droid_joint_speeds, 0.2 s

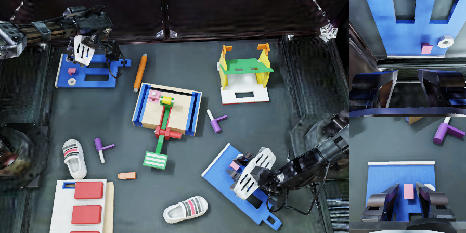R joints 32 1 53 -51 38 -62, -56 -186 29, 33 37 -87, 72 -69 -2, 30. L joints 47 25 8 31 87 38, 323 322 82, 5 68 -73, -100 6 -1, 28. Camera -231 -17 837, 39 0 -92, -3 -100 -1

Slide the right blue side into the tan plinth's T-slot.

[0.03, 0.00, 0.01, -0.05, 0.00, 0.09, 1.00, -0.01, -0.02, 0.03, 0.01, -0.01, 0.00, 0.52]
